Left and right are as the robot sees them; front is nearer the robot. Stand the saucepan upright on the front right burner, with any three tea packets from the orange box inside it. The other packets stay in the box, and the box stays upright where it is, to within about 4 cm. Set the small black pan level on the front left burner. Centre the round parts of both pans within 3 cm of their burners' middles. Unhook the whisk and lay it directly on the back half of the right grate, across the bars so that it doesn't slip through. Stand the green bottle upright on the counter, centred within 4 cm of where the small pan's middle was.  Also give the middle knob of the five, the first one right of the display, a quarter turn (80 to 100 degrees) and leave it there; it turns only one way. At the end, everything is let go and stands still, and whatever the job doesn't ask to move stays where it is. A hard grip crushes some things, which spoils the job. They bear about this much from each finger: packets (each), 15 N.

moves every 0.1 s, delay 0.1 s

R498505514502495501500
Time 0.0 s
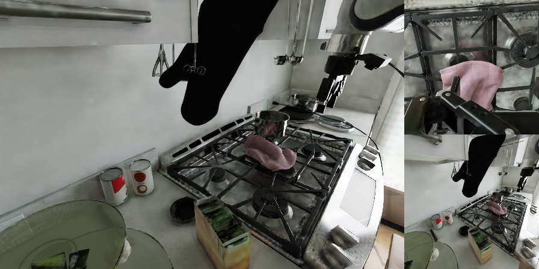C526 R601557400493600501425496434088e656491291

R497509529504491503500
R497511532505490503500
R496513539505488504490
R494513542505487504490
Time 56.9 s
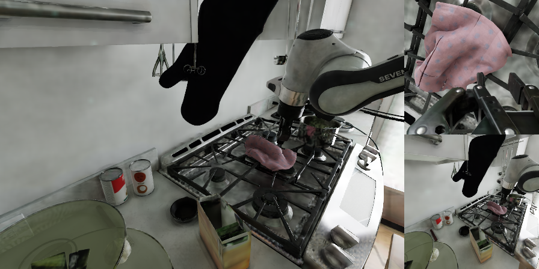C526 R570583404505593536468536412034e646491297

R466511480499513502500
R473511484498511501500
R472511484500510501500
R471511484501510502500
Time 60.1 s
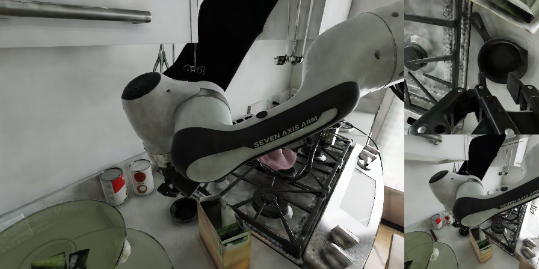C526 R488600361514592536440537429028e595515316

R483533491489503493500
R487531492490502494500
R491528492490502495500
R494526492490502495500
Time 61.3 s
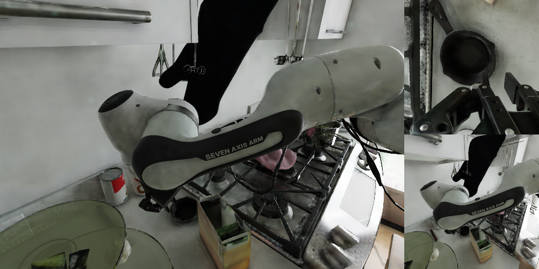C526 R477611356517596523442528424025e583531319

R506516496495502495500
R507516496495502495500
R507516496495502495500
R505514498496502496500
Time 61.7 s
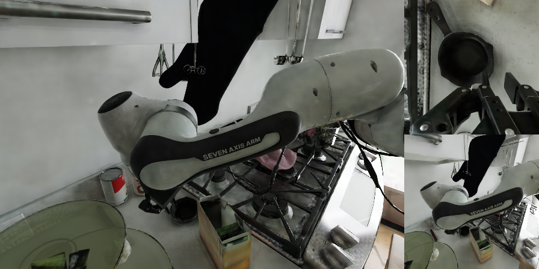C526 R477612355518596521442528424025e582533320

R502510500498501497500
R501504500
hold
R500497500
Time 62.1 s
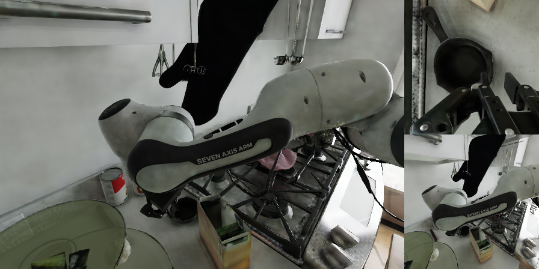C526 R478616355521596518442527423025e580536320

R501497501
R501498501
R502500502
R502500501
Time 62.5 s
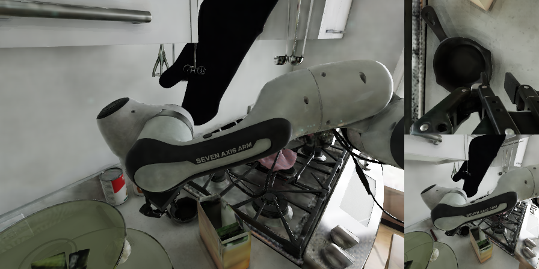C526 R478615355521596518442527423025e580536320

hold
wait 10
R504508502
R505514504
R505518505
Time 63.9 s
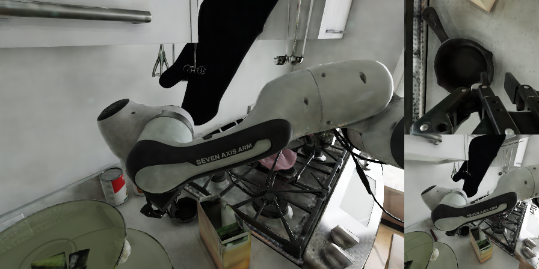C526 R479616355522596518442528423025e580536320

R504517504
R503514504
R502511503
R501509502
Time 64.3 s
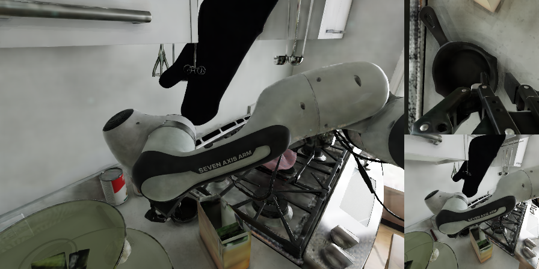C526 R481622356523596519443529423025e581536321

R501509502
R500507501
R499507501
R499506501
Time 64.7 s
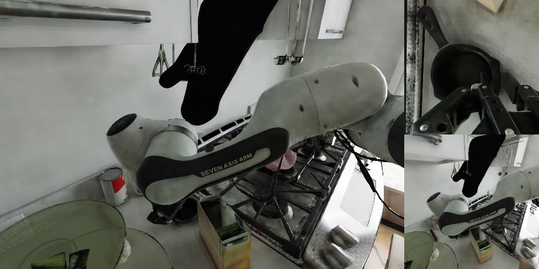C526 R481624357523596519443529423025e581536321

R499505501500502503500
R498504501500502503500
R498502501500502502500
R498501500
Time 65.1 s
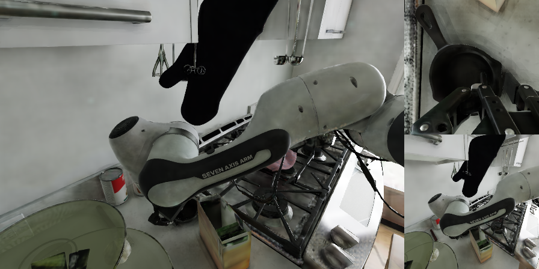C526 R482626357523596519443529423025e581536322

R497500500
R497500499
R497500499
R497500499
R498501499
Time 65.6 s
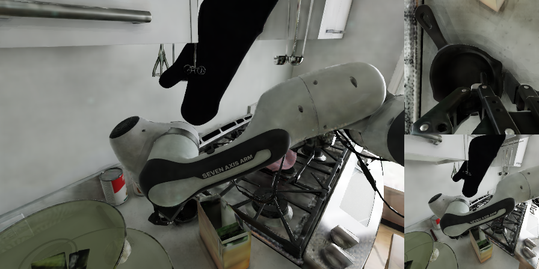C526 R481626357522596519442528424025e581535322

hold
hold
hold
hold
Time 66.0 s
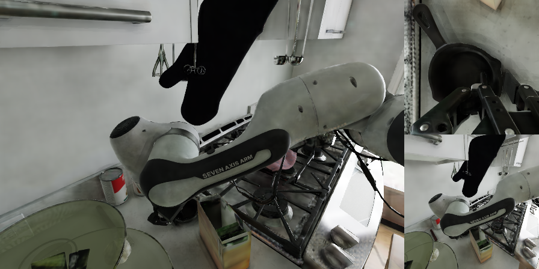C526 R481626357522596518441528424025e581535322

R500499500500500500475
R500499500500500500475
R500499500500500500478
R500500500500500500489
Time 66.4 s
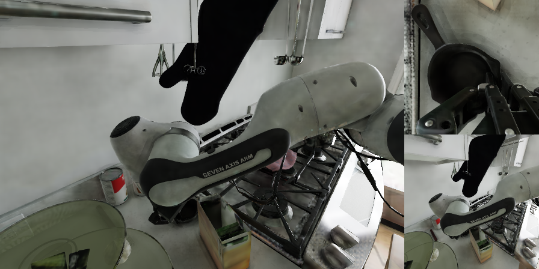C526 R481625357521596518441527424010e582535322

R501502500500499500490
R501504500500499500491
R501504500500499500491
R501504500
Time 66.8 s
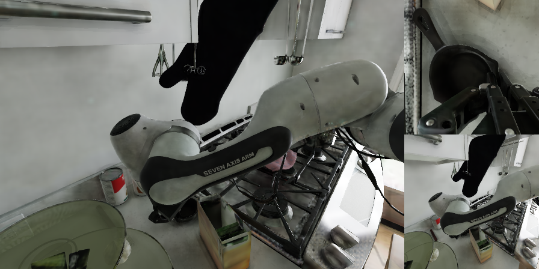C526 R481625357521596518441527424009e582535322

R501504500
R501504500
R501504500
R500500499501500498491
R499495498503500497491
R494482492507500494491
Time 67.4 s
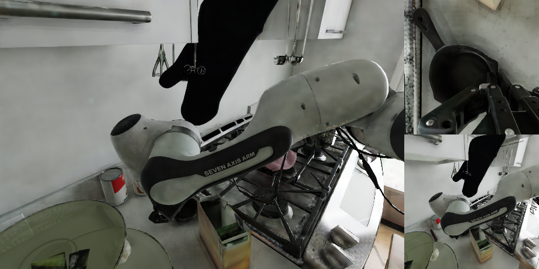C526 R481625357521596519441527424009e582535321

R489469486511500491491
R487472488510500493492
R485481494508500496493
R488489503506501498493
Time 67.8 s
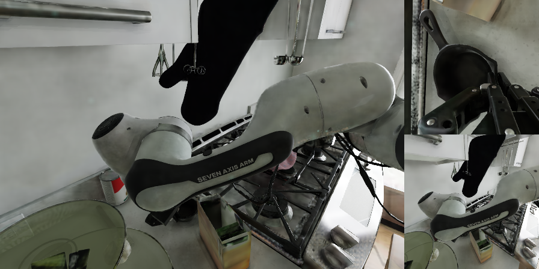C526 R480619351527593524445535425007e579537317

R493492511505502499493
R494492512504502499493
R495491510504501499493
R492489507503501501493
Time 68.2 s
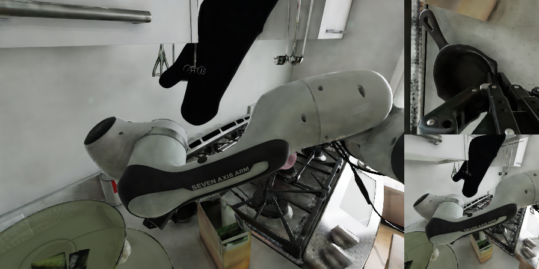C526 R481620352529592525445538426007e577540316

R490486504503500502493
R489483504502500503493
R492484504501500503493
R494489504
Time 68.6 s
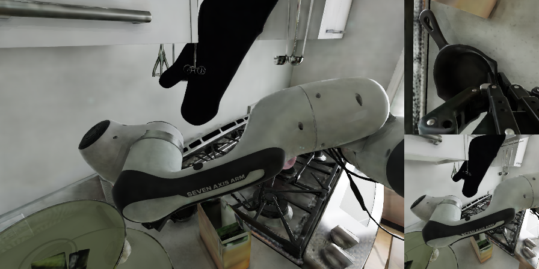C526 R479619353530591528445540427007e576542315

R498495504
R500500502
R501502500
R501503500
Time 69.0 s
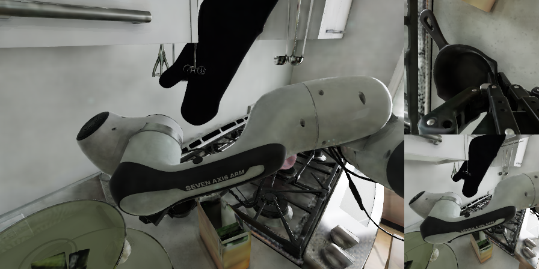C526 R478616354528592528444539427007e576542315

R501502500
hold
hold
hold
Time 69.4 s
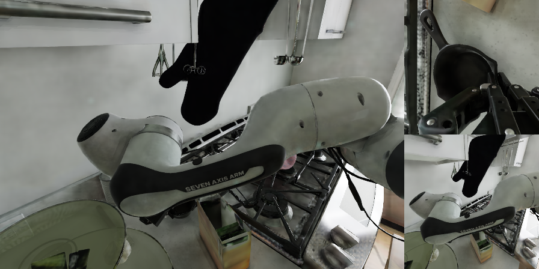C526 R478617354528592528444539427007e576542315

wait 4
R505491502499492500493
R510481507499484499493
R519471511499478498493
R528462514499474498493
R539459514500476498493
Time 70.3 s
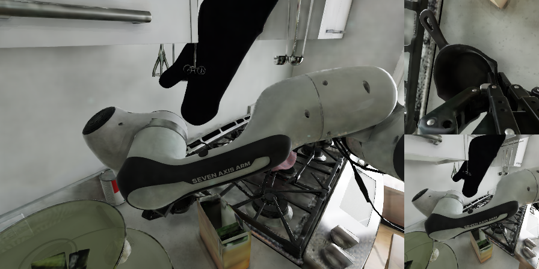C526 R478613356524593529456537418007e579536316

R548459514501478497493
R555465511502483498493
R558470508503488498493
R548480504503493499493
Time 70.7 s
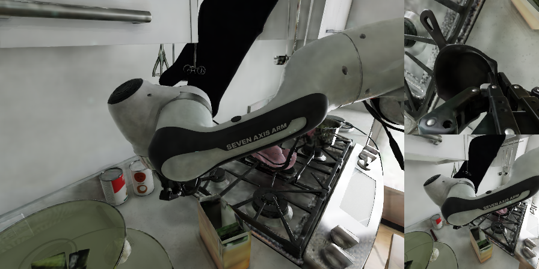C526 R487602361519593532473536411007e591521318

R549483502503495500493
R549484502502496501493
R542487501
R546488501
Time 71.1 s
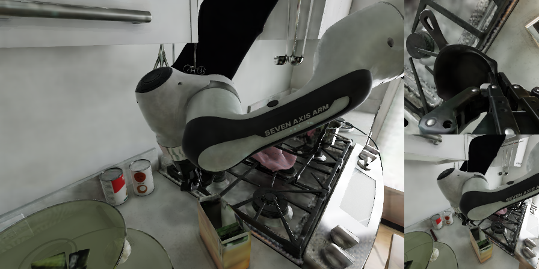C526 R499597364519592535478539410007e601510316

R549490500
R547492499
R550497499
R552502499501499501493
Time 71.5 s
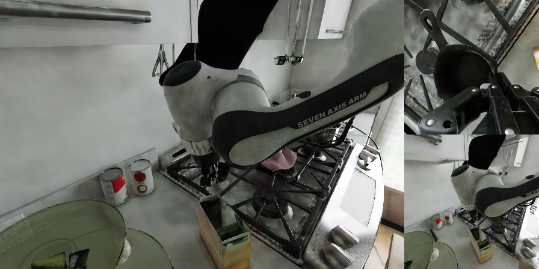C526 R513595365519592536479539410007e612502312

R554506500
R542504499
R542505499
R543506499
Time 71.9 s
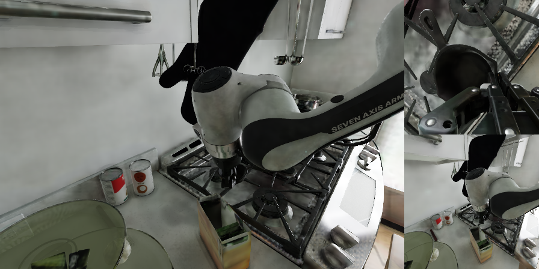C526 R525598366520591536480540411007e620497308

R547508499500501502493
R539505499
R540505499
R541506499
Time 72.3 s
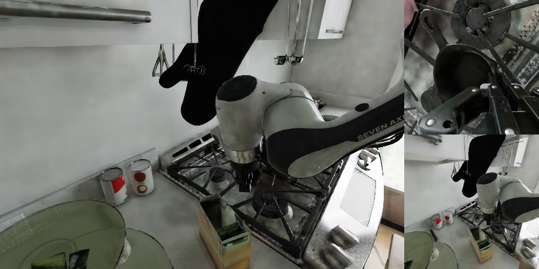C526 R535602366521591536480540411007e626494305

R546508500500500502493
R538505499
R533507499
R527508498
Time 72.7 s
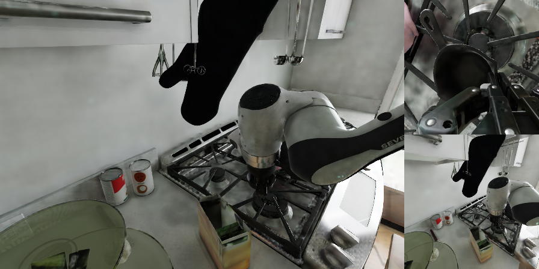C526 R547606367522591536480540411007e632493301

R524510499
R521509500
R516506501
R510504501
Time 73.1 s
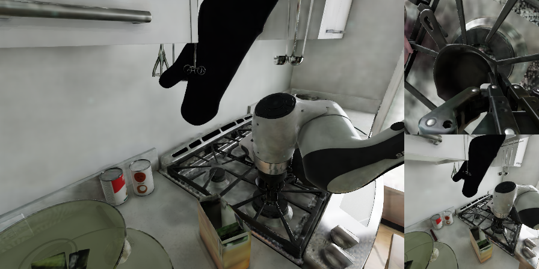C526 R555611366521591535479539410007e635492299

R505503502
R502503502503499502493
R501501504503499501493
R500502504503500502493
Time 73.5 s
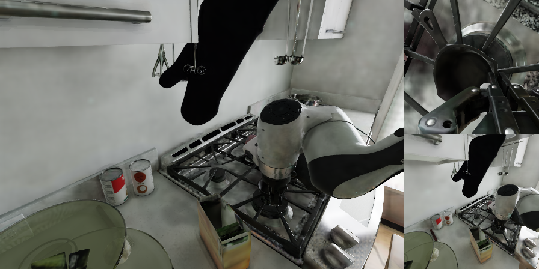C526 R556613366521591535480539410007e635492299

R499505503502500502493
R499506503
R499506502
R499506502
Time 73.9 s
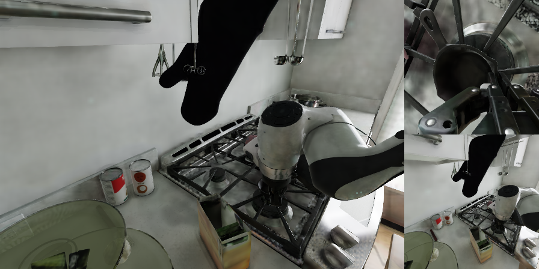C526 R556614366521591536481540410007e635492299

R499505502
R499505502
R499505502
R499505501
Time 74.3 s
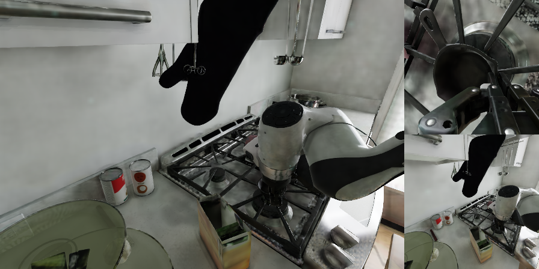C526 R556614366520591537480540411007e635492299

R500505500
R500505500
R500505500
R500504500500501500517
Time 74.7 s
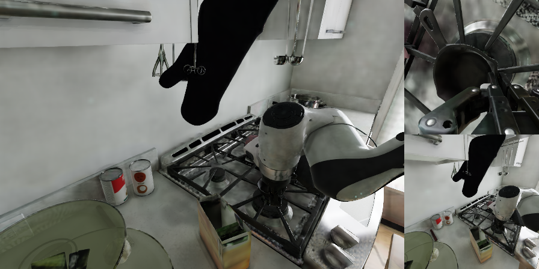C526 R556614367520591537480541411007e635492299

R501504500500501500517
R501504500500501500516
R499501501500500500507
hold
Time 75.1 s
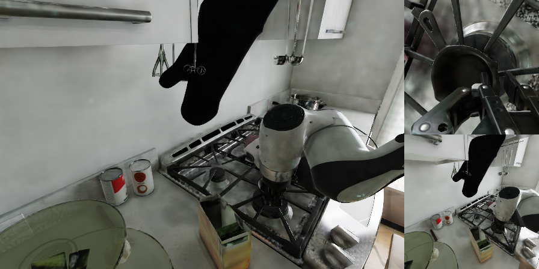C526 R556615367520591537479541411024e635492299

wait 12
R496484492
R492467485
R486455467500500505500
R483446452499500510500
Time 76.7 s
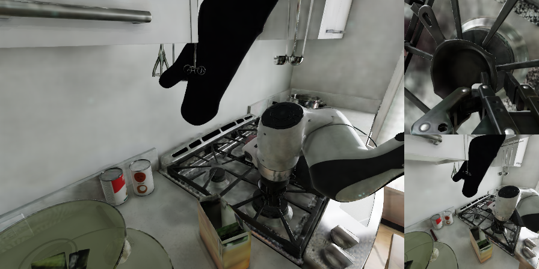C526 R553613365519591537479540411024e636492298

R486449447499500512500
R492455449499500512500
R497464452500500511500
R505476466500501508500
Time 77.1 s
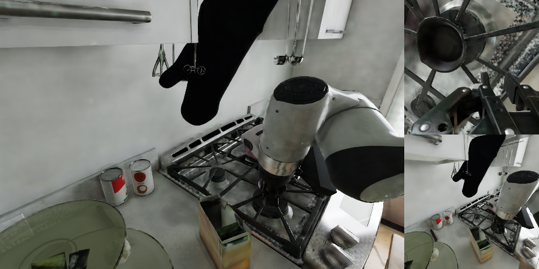C526 R544600352507593536475536410024e642491291

R504479466500501509500
R501480464499501510500
R496477459499501512500
R499481467500501510500
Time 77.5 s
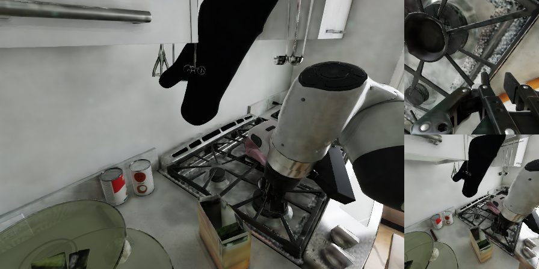C526 R541595342499594535473533410024e649491286

R499481466500501510500
R498482464500501512500
R496481458499501513500
R500484467500501510500
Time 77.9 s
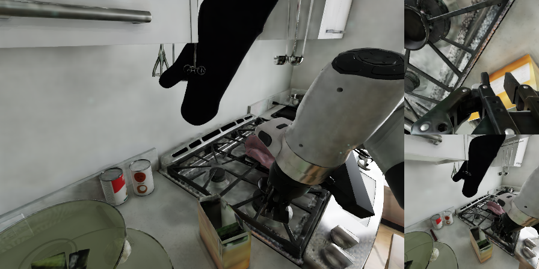C526 R535590330487593534469529409024e654491283

R500485466500501510511
R498486464499501512511
R496487458499501513508
R500490467500501510500
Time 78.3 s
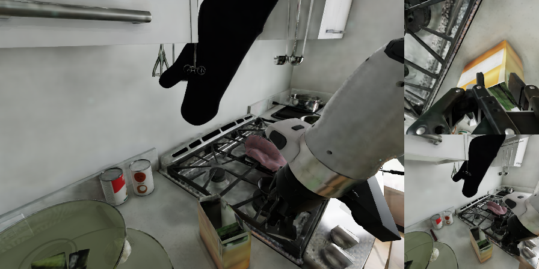C526 R532586321479592534467526409035e658492280

R500491466500501510510
R498492465500501511510
R496492460499501513508
R500494469499501510500
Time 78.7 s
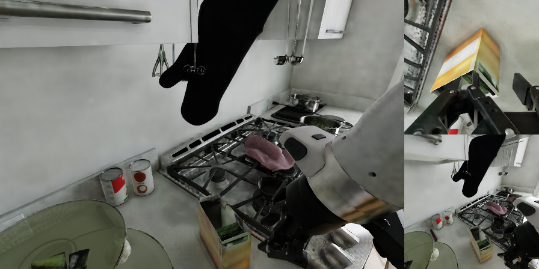C526 R527584309469589533465522409045e661493278

R500494468500501510512
R498494467500501511511
R495494461500501513508
R499495471500502510500
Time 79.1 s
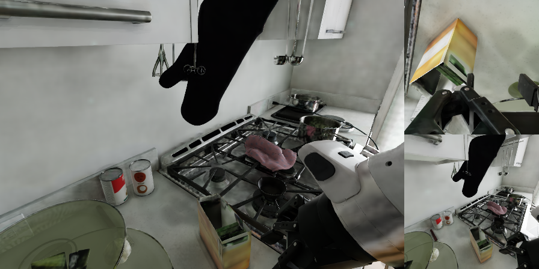C526 R522583296459586531464516408057e662494276

R499494472501502510512
R496493472501502511512
R493493468501502513509
R497494479502502510500
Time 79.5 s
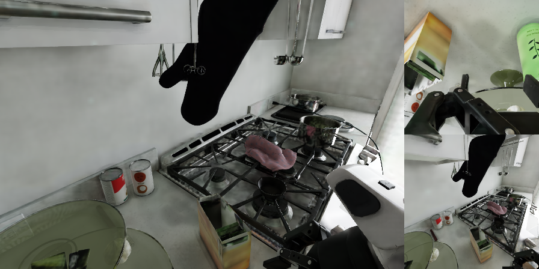C526 R519582283450582528462509408069e663495273

R496494479503502510512
R494493480504502511512
R492493478504502512509
R493493481504502511500
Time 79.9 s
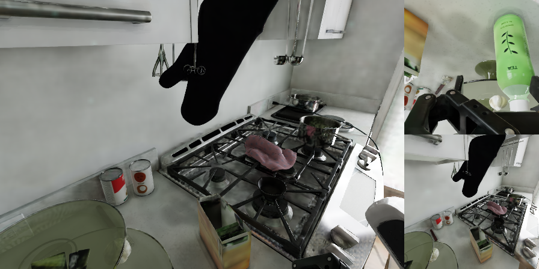C526 R516582274443578528462505408081e663496269

R496493491504502508500
R494494497504502507507
R492495499503502508507
R491497500503502508505
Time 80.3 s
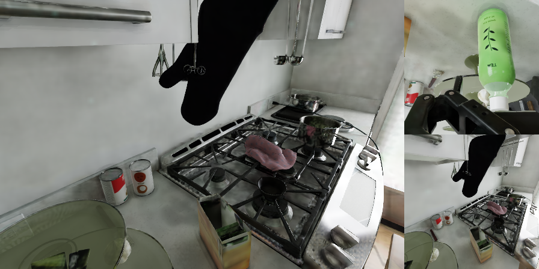C526 R514582268438573527462502407085e662497265

R491498501504503508500
R493498502504503507500
R494497502504503506500
R494496502504502506500
